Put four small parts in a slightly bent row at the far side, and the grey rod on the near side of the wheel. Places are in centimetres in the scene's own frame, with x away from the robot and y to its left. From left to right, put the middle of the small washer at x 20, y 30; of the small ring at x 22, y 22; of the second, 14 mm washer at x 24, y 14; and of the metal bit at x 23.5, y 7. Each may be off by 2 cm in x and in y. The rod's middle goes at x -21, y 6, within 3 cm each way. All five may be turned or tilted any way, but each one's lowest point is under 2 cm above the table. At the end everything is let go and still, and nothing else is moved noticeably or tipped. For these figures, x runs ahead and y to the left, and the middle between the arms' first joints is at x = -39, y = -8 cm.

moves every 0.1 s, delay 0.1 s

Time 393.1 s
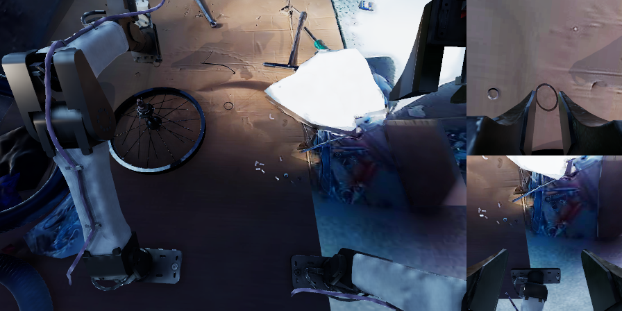C567 R571564302503587549600501493087 L433627394496571570600501505026

L499534498495500498513
L498530497495500499500
L498520497497500499500
L498507498
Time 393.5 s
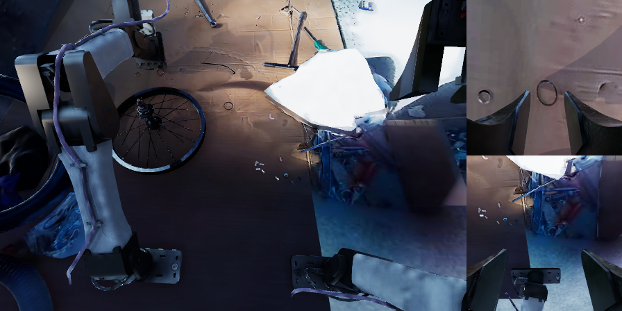C567 R571564302503587549600501493087 L433635393496574567600501505039

L498498500
L499494502
L501495502
L502495501
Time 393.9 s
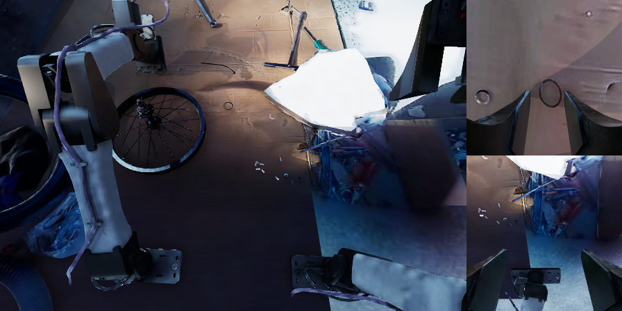C567 R571564302503587549600501493087 L432637393496575566600501505039

L502496500
L501496500
L501496500
L501496500
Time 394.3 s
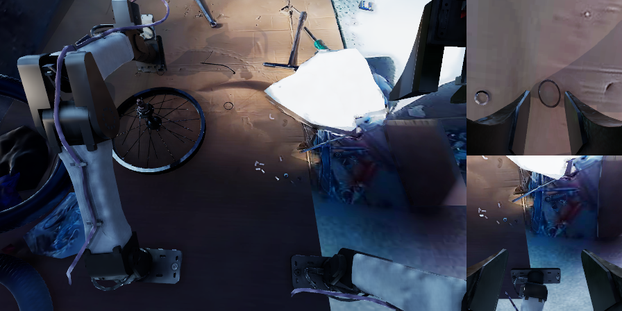C567 R571564302503587549600501493087 L433637393496575566600501505039

L500496500
L500496500
L500496500
L500496500
L500495501
L500495501
L500495501
L500489501
L500484501
L500476501
L500468501
L506457498
L512450493
L531451482499504500500
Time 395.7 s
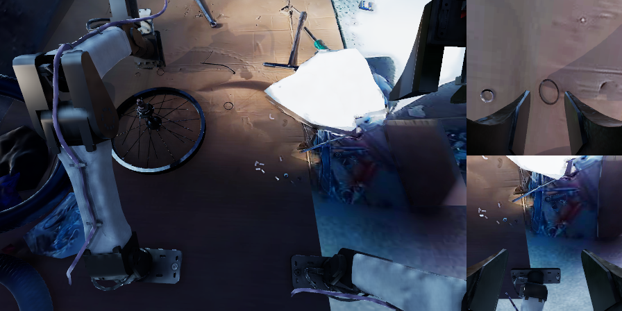C567 R571564302503587549600501493087 L433631393496574567600501505039

L547454473498507500500
L568469463496514500500
L578488455493518500500
L577504450491521501500
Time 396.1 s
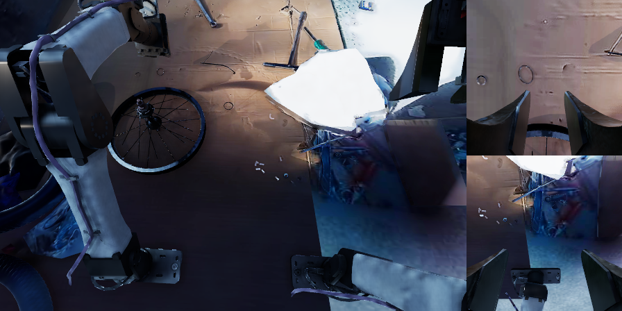C567 R571564302503587549600501493087 L446616387503572569600500496039

L572510449491524502500
L567510446493527503495
L566504445495529502495
L564500443496530502494
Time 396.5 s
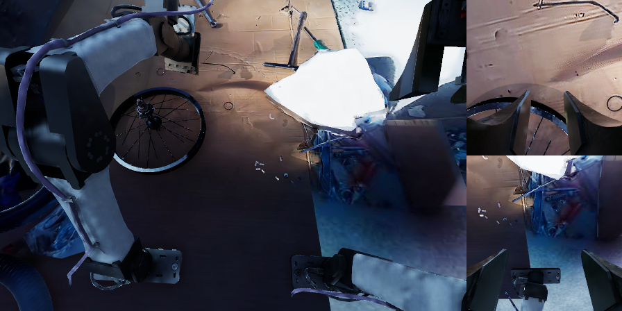C567 R571564302503587549600501493087 L472620368520579558595499469035

L563498444498531502500
L560500441498532502495
L558503438498532503500
L557504437498531503500
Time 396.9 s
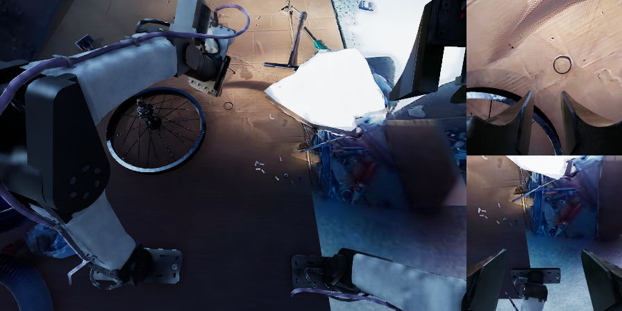C567 R571564302503587549600501493087 L491620348535581547581499441029

L557504436498529503500
L556504436498527503500
L554505435498524503500
L552505435498519503500
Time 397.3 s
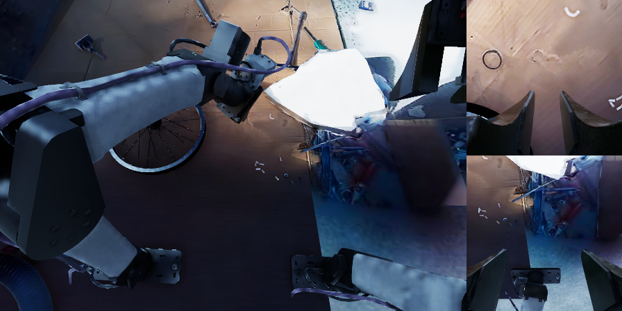C567 R571564302503587549600501493087 L508620331544582536563500423029

L551506435498515503500
L550507437499508502500
L548508440
L540512450501496501500
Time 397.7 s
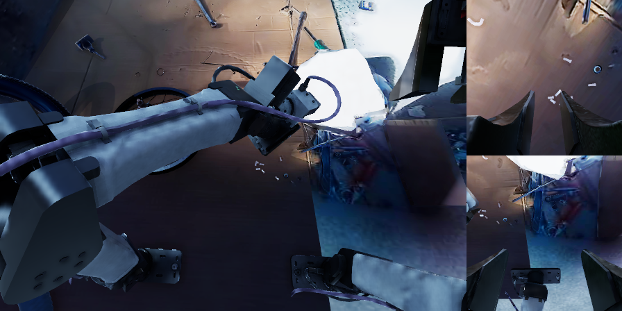C567 R571564302503587549600501493087 L528623305550584523545498411029

L534514461501494501500
L520518479502492501500
L510522493502492502500
L501523501501493503500
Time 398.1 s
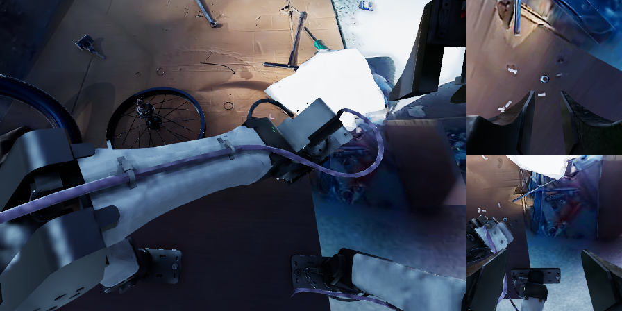C567 R571564302503587549600501493087 L538624293551583523544498410029

L499520503500495504500
L498518503500496504500
L497518502500496504500
L496518502499497505500
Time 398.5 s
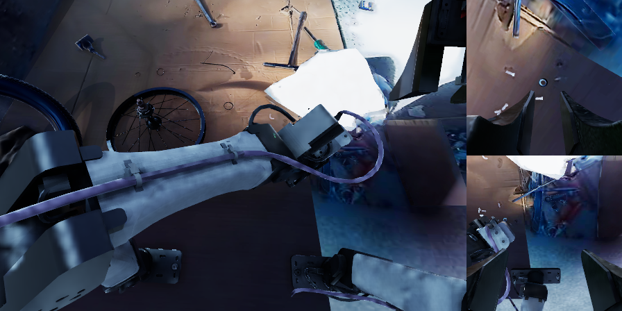C567 R571564302503587549600501493087 L538625293552582526547498412029

L495518502499497505500
L496515501499497505500
L498508500500498503500
L499503500
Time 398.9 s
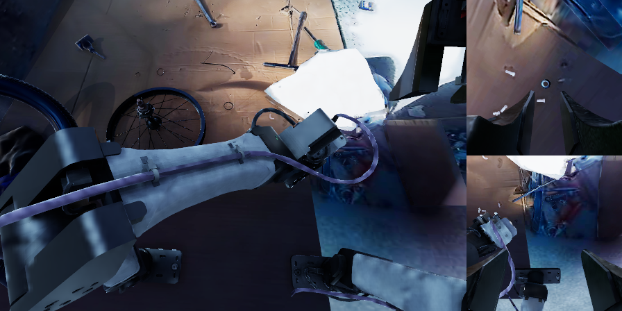C567 R571564302503587549600501493087 L537629294548584527549499413029

hold
hold
hold
hold
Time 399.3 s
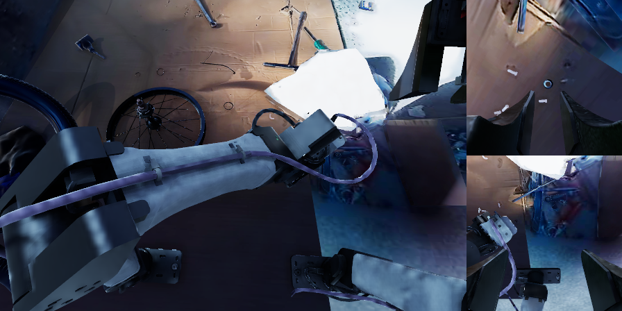C567 R571564302503587549600501493087 L537629294547584528550500413029

L501507499
L502513499
L503517500
L502515500
L503510501
L503507501
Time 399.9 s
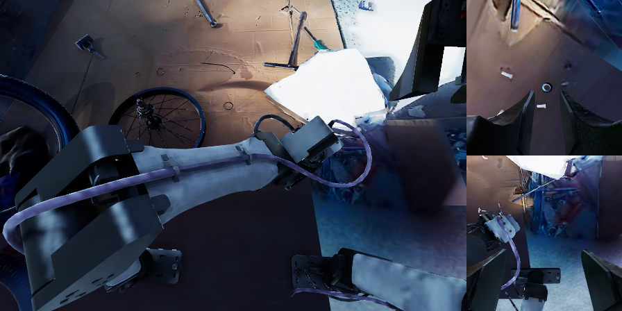C567 R571564302503587549600501493087 L537634294546585527550500413029

L503507501
L502508501
L502508500
L501507500
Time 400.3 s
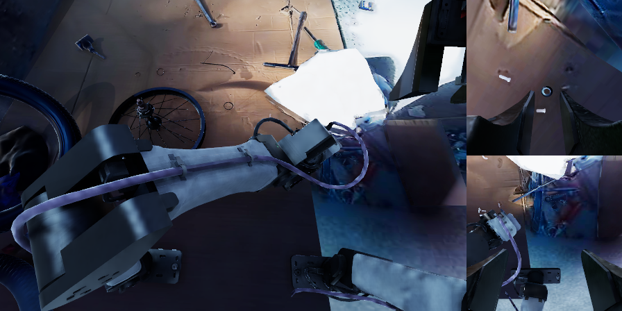C567 R571564302503587549600501493087 L537636294546584527550500413029

L500506499
L500505499
L500503500
L499503499
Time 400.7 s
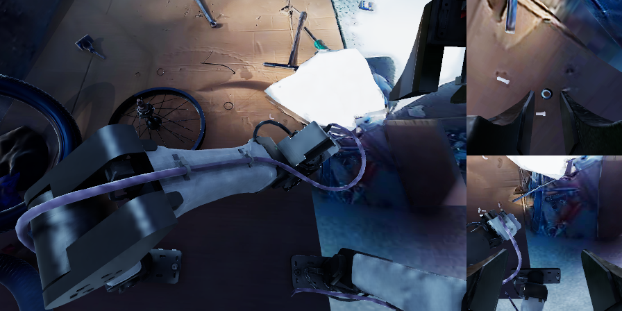C567 R571564302503587549600501493087 L538637294547584527550500413029

L499503499
L498503499
L498503499
L498503499
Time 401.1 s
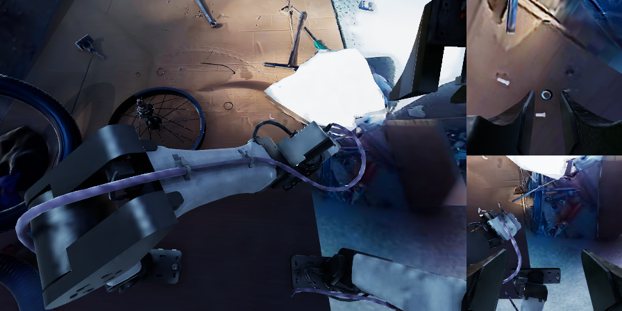C567 R571564302503587549600501493087 L538637294548584528550500413029

L498503498
L497503498
L497503498
L497503498
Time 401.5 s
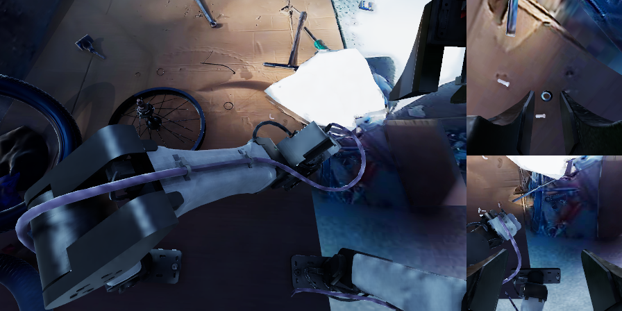C567 R571564302503587549600501493087 L538637295548583528550500413029

L497503498
L497503498
L497503498499500501471
L497503498499500501471
L496503499499500502486
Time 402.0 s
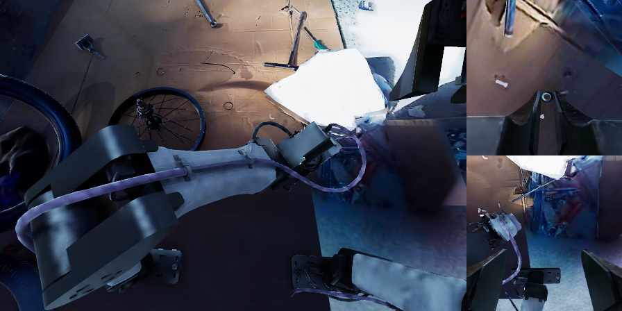C567 R571564302503587549600501493087 L539637294549583528550500413012

L495503500499500502489
L495503500499500502489
L495503500499500502489
L496495500
L497487501
L497476501
L498464501
L499465502
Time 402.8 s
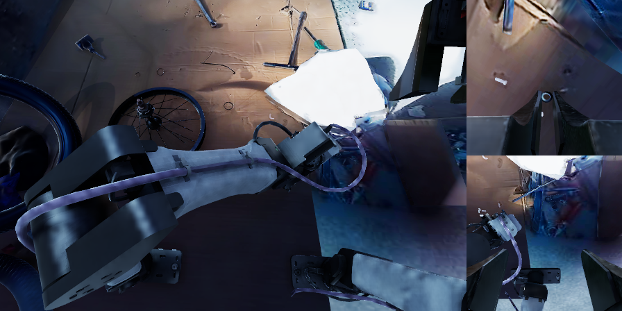C567 R571564302503587549600501493087 L538637293547584526550500413012

L503466504
L504469505503500496490
L506470506503500495490
L507469507503500495490
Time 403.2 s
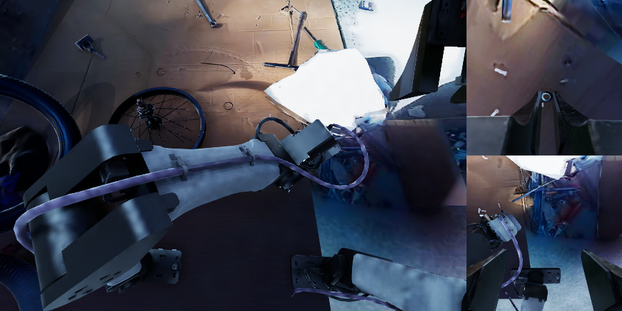C567 R571564302503587549600501493087 L536637292543587524550500413012

L508469507504500495490
L508472507504500495490
L506481505503500496490
L501494503
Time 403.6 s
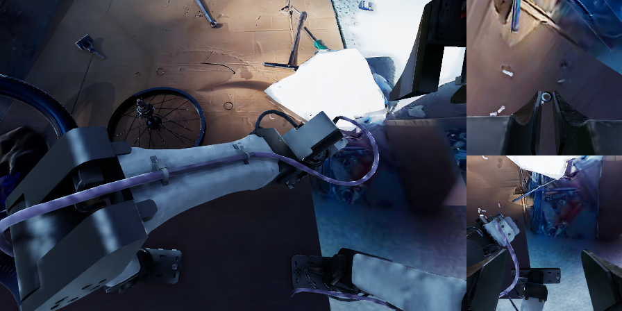C567 R571564302503587549600501493087 L538629294547584527550500413012

L499503501
L499504500
L500503500
L500503501
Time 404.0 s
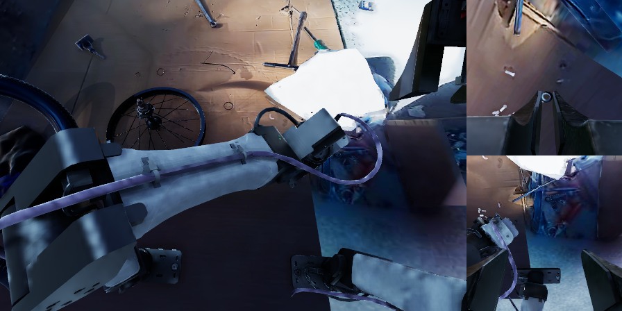C567 R571564302503587549600501493087 L538628294548584527550500413012

L500503501
L500503501
L500503500
L500503500
L500503500
L500503500
L495499507500499500490
L489496514500498500490
L475490530500493499490
L462484544500489499490
L451482555501484497490
L448479558503481496490
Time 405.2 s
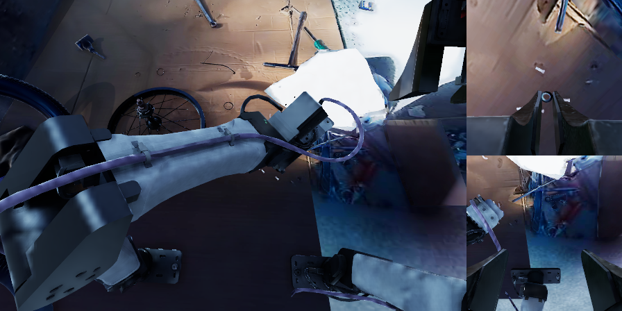C567 R571564302503587549600501493087 L530628305543584532559501419012

L448480559504479494490
L448485559504477494490
L449489561505475494490
L451489564507473494490
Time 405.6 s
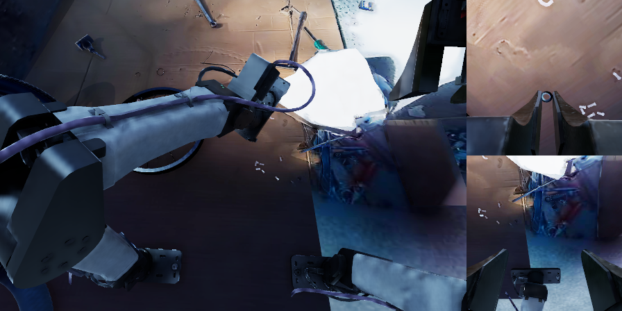C567 R571564302503587549600501493087 L511626325535583543577501436012

L453490569508472494490
L453494572508471494490
L450500572507471495490
L448501570507472496490
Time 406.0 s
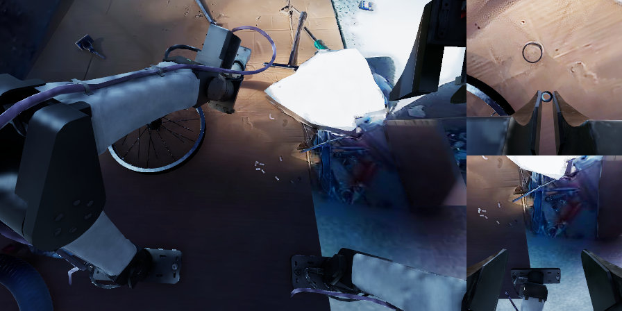C567 R571564302503587549600501493087 L494624345523580556592502460012

L449500570507475496490
L449499571507477497490
L448499571506484497490
L447502568504489498490
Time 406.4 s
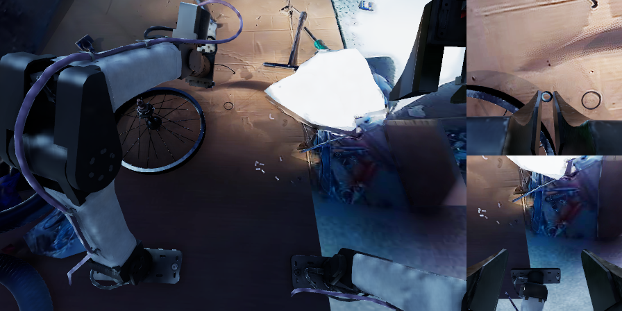C567 R571564302503587549600501493087 L477624368509576565599502484012

L449508558501494498490
L455514550
L468520534496503499490
L480523524495505499490
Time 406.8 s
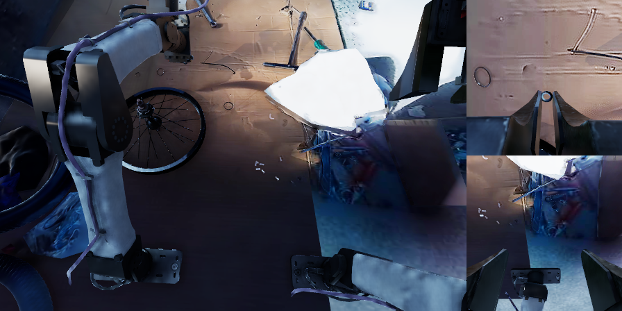C567 R571564302503587549600501493087 L457623393501571571600502497012

L490525512494505499490
L495525509495505498490
L498525504496504498490
L498525501496504498490
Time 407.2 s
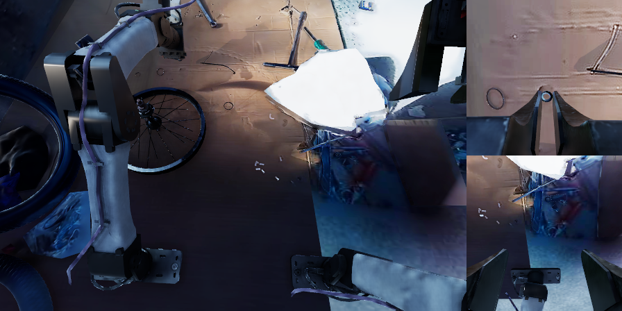C567 R571564302503587549600501493087 L453628397502573569600502495012

L499523500497503498490
L501521500498503498490
L502518501499502498490
L502517501499502498490
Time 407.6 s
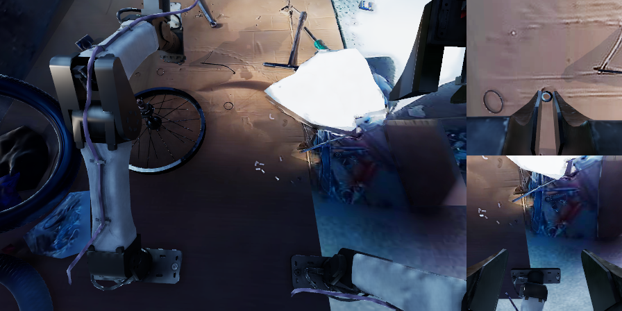C567 R571564302503587549600501493087 L453631397502574567600503494012

L502517501499502498490
L502518501499502498490
L502517501499502498519
L502516501500502498519
L502515501500502498515
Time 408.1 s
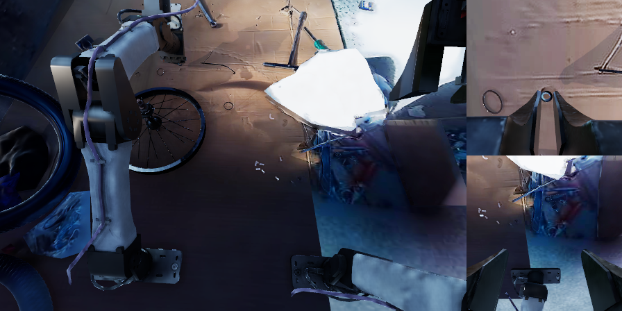C567 R571564302503587549600501493087 L453632397502574567600503494029

L502515501500502498500
L501512501
L501509502
L500505501
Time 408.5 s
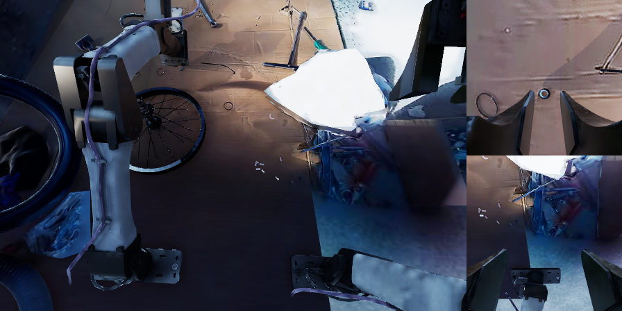C567 R571564302503587549600501493087 L453635397504575566600501493030

hold
hold
L500498500
hold
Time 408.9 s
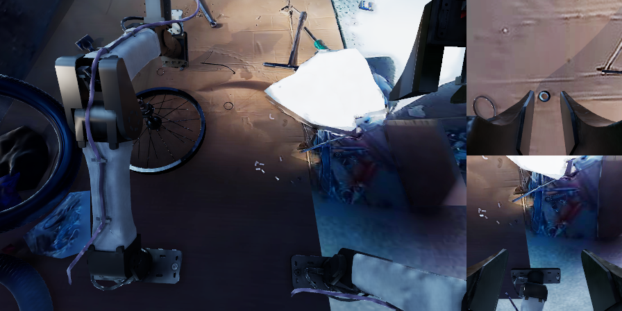C567 R571564302503587549600501493087 L453636397505574567600501492030

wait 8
L499493500
L500487500
L500479500
L499471500
L506461496500501500500
L511455491
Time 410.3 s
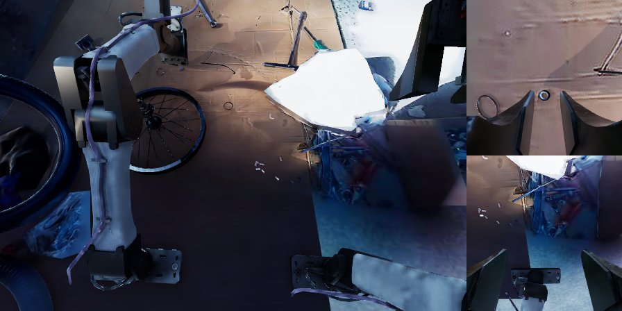C567 R571564302503587549600501493087 L453633398505574567600501492030

L531456477498509500500
L549450466498515500500
L569453456498525500500
L582461451498532500500
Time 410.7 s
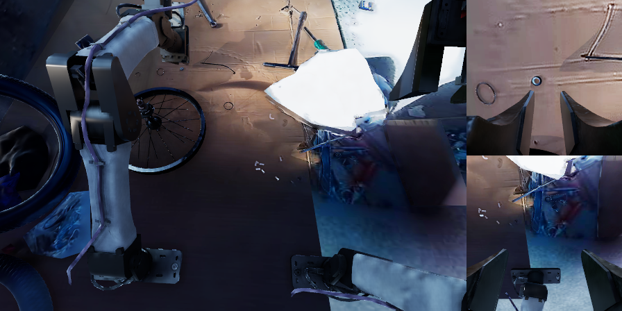C567 R571564302503587549600501493087 L462626391510577563599501483030

L584476448496537501504
L580488446494539502500
L576493444494539503506
L575492442494540503500
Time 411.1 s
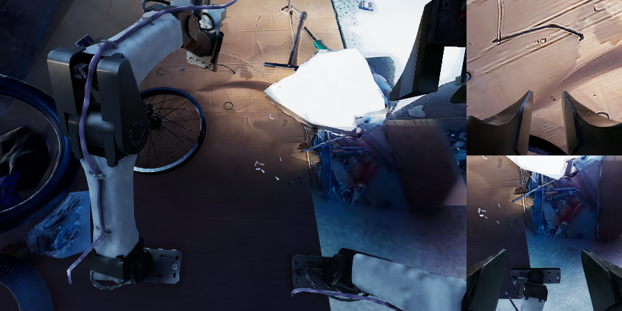C567 R571564302503587549600501493087 L484624378528580554588501452034

L576488441495537503500
L576484442497535502500
L574485442498527501500
L572486444499520500500
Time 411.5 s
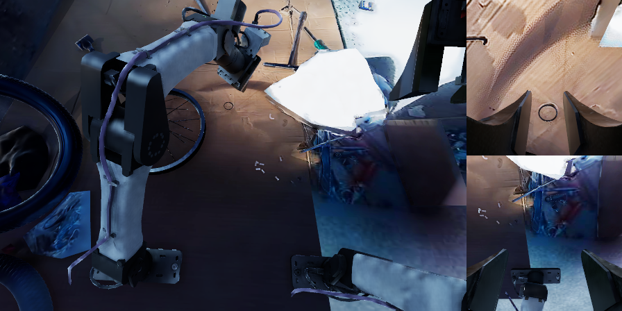C567 R571564302503587549600501493087 L508627362542584536565500424036

L562491450499511500500
L553495456499505499500
L533498473
L517500488502496498500
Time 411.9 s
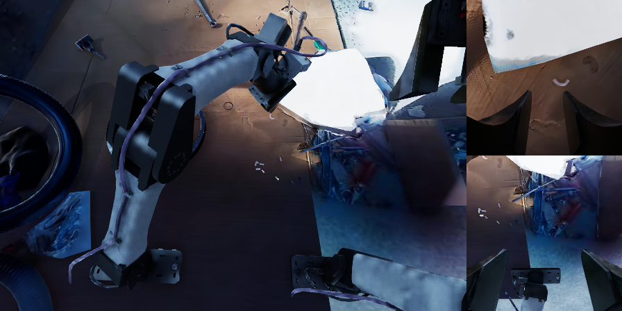C567 R571564302503587549600501493087 L529631345546585525550498413036

L507494499504495498500
L502488505504495498500
L503482505504496498500
L503481504504497498500
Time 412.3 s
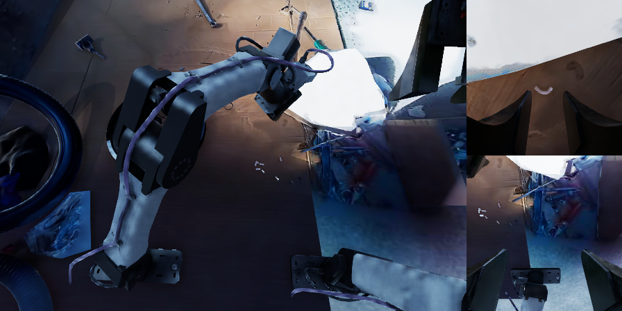C567 R571564302503587549600501493087 L531634342545586524550498414036

L503482503503497498500
L503482503503497498500
L503482503503497498500
L503483503503498498500
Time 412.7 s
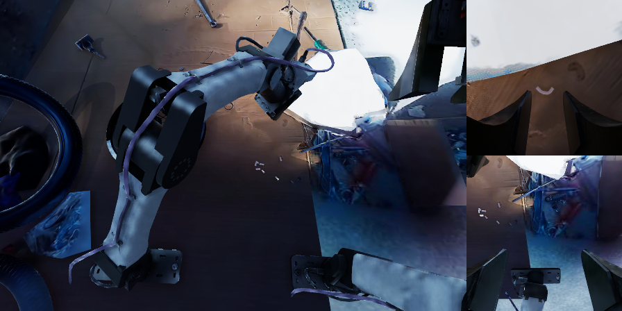C567 R571564302503587549600501493087 L531634343545586526552498415036

L502486502503499498500
L501492502
L501498501
L500503500
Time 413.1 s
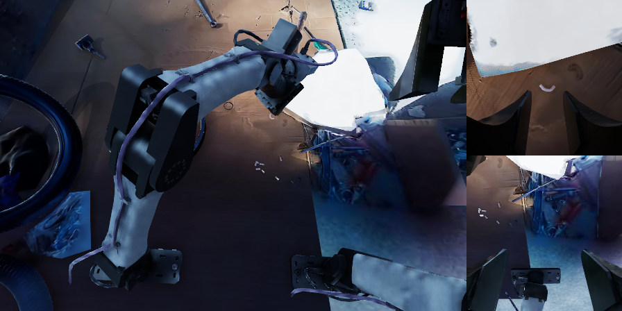C567 R571564302503587549600501493087 L532629344546584529553500415036

L500505499
L499505499
L499505499
L499504499
L500504499
L500504499
L499504499
L499504499
L500512499
L500518498
L500522498
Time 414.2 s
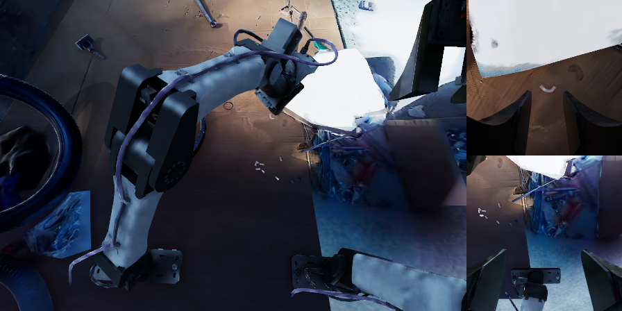C567 R571564302503587549600501493087 L532630344547583530554500416036

L500522498
L501517500
L501517500
L500518499
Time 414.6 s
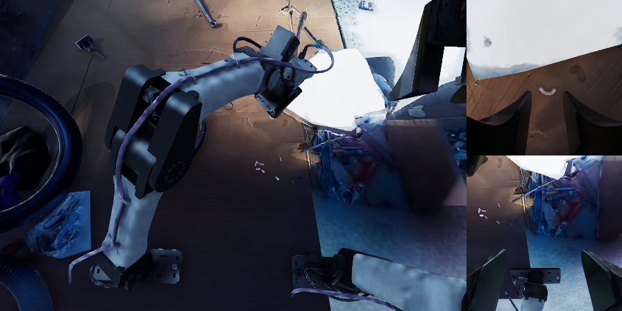C567 R571564302503587549600501493087 L532632344547583530554500416036

L499521498
L499522498497500502500
L499522498497500502500
L499523498497500502500
